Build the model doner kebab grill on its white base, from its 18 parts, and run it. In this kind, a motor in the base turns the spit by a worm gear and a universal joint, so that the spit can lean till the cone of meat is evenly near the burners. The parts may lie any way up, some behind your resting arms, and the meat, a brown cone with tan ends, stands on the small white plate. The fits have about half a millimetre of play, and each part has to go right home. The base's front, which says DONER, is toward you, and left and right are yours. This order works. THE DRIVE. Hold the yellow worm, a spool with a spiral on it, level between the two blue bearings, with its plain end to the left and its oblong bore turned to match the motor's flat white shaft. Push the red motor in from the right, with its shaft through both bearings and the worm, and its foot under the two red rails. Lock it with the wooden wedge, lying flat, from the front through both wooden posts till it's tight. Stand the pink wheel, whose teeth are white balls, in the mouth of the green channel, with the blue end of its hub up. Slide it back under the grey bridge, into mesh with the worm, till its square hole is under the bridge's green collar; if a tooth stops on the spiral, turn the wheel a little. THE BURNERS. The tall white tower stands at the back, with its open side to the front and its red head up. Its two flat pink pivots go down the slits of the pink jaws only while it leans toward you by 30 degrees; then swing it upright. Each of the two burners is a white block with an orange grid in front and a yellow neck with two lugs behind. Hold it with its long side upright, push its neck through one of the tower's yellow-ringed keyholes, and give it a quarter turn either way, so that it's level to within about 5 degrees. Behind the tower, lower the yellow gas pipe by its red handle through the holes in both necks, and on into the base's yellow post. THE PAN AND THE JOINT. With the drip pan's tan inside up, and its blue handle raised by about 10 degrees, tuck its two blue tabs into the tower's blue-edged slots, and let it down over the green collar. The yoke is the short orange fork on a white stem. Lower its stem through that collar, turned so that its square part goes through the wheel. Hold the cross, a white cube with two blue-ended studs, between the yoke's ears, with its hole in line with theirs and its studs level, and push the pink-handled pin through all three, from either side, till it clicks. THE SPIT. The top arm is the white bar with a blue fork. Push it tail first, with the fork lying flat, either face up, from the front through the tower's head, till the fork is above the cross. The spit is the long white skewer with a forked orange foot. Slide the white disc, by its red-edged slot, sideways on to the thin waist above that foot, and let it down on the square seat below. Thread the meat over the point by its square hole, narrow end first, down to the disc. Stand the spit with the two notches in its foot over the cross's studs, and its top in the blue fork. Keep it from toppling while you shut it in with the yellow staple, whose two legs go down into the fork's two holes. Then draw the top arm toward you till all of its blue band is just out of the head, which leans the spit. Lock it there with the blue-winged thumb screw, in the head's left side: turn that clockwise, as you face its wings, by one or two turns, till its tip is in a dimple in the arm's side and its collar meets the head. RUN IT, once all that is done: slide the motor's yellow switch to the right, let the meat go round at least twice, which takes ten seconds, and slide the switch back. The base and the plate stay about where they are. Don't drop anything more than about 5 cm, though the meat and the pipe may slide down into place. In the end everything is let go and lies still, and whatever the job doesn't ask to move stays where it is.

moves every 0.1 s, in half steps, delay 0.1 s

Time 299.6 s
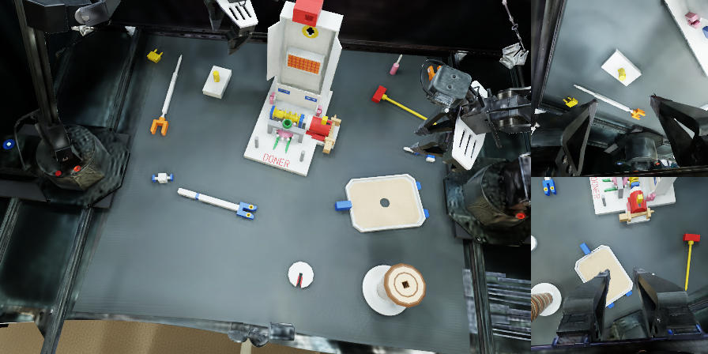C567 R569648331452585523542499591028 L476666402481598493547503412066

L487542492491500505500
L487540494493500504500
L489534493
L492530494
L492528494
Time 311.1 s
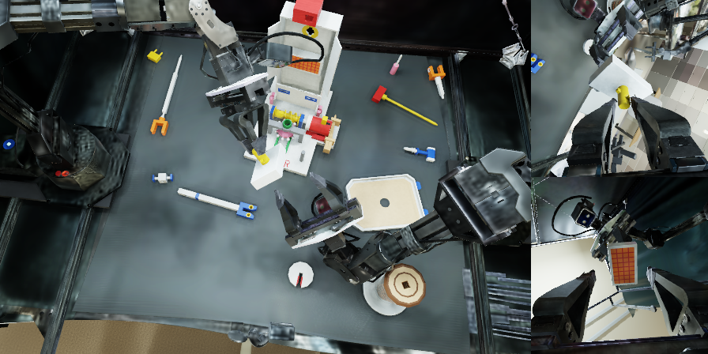C567 R512647309441442557420554473066 L498631315540561432547422458016

R492470488509496503500
R491468497506498504500
R492466503504500505500
R494464508504502507500
R497464509503502508500
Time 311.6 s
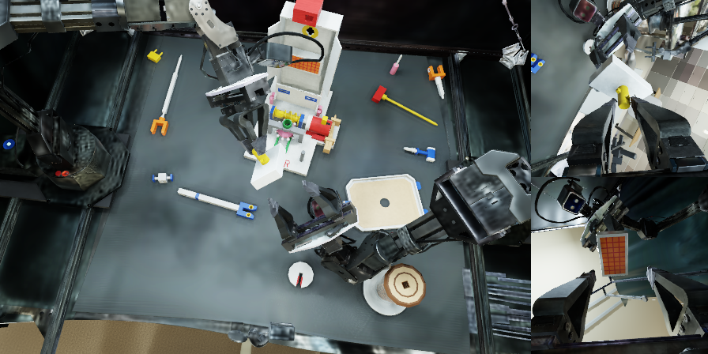C567 R509647306438440550423558474066 L498631315540561432547422458016

R496462508503502508500
R497460509503502508500
R501462508501502508500
R504462505501502508500
R506462504501502508500
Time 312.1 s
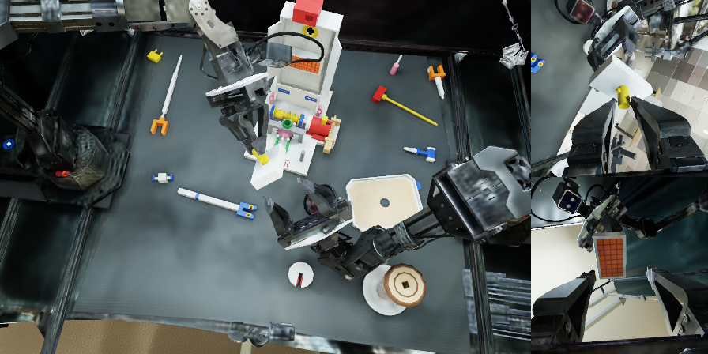C567 R507646307437440549423559474066 L498631315540561432547422458016

R508464504501504508500
R508464506499504509500
R509464508499504509500
R508470504498502507500
R503482503
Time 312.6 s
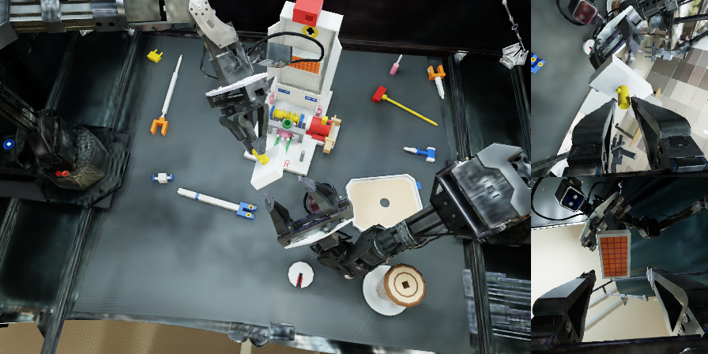C567 R507644307439438549422557475066 L498631315540561432547422458016

R503490501
hold
hold
hold
hold
